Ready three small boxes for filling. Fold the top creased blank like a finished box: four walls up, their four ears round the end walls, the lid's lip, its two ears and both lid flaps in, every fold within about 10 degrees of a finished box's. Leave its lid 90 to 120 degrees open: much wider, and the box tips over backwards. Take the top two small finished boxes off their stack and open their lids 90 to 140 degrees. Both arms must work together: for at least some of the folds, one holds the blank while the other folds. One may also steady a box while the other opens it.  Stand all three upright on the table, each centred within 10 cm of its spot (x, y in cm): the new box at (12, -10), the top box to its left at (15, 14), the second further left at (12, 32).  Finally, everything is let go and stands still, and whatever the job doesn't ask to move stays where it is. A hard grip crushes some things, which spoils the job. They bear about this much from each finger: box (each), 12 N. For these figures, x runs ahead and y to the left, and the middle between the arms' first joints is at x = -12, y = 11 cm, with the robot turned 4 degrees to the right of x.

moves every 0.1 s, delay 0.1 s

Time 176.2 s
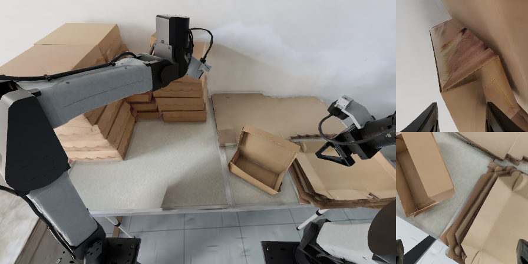C547 R586592326473587541585502553094 L481552401490515598446582482042

L502497493
L502496489
L502496486
L501497478501498491500
L500498472502496484500
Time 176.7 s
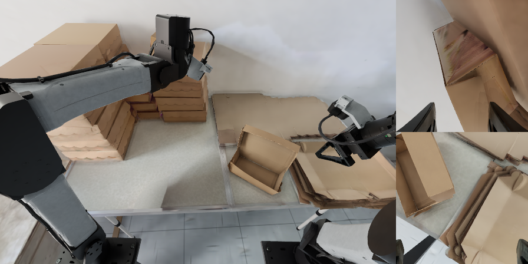C547 R586592326473587541585502553094 L482552398492516598447583482044

L498498479504492463500
L497497489506489445500
L495499498507487432500
L495502501507487425500
L496502501507487422500
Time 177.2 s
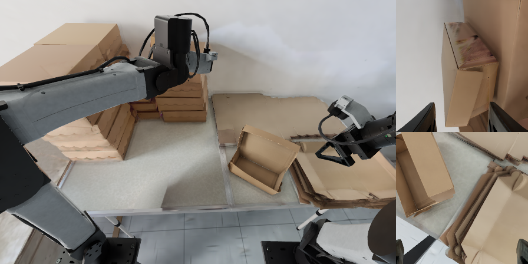C547 R586592326473587541585502553094 L483551391493515599496599484044

L496500501508486420500
L496499501508486419500
L496499501508486419500
L496499501508487422500
L496499501508487424500
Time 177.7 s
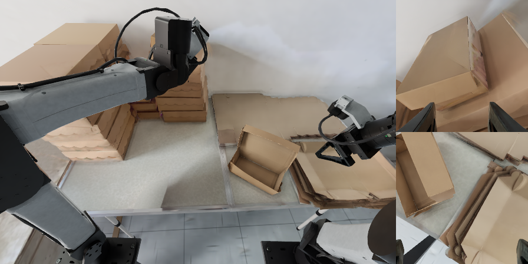C547 R586592326473587541585502553094 L483551391492515599580560497044

L496499501508487427500
L496499501507487428500
L496499501507487429500
L496499501507488429500
L496499501507488430500
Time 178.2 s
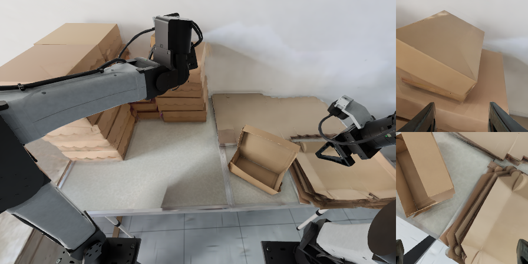C547 R586592326473587541585502553094 L483551391492515598596476512044

L496499501507488430500
L487494501501495448500
L477488502495504465500
L468483502491511479500
L468478500489516486500
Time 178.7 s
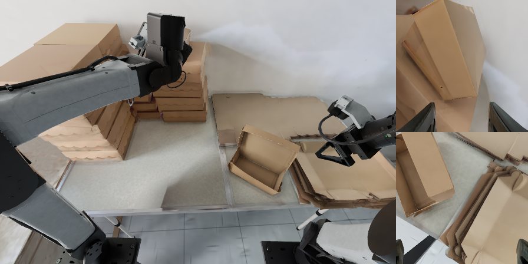C547 R586592326473587541585502553094 L479550392496519598559421518044

L476479499488521490500
L482486498486524493500
L483492498485525494500
L484494497484526495500
L495500496488521497500
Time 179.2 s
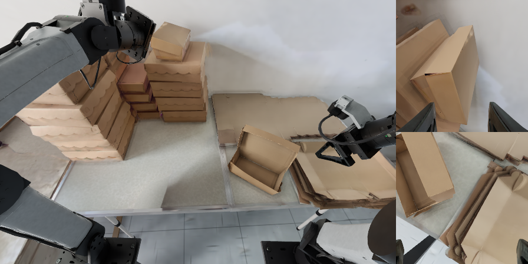C547 R586592326473587541585502553094 L463538393518529594549414517044

L506508498491515500500
L513520501492510502500
L511518503495507503500
L507511505497504503500
L505509506499503503500
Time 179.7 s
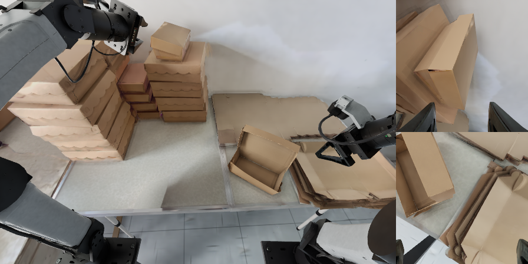C547 R586592326473587541585502553094 L460537391531535589547413518044

L503508506499502503500
L502503505
L501499502
L500496501
L499495500
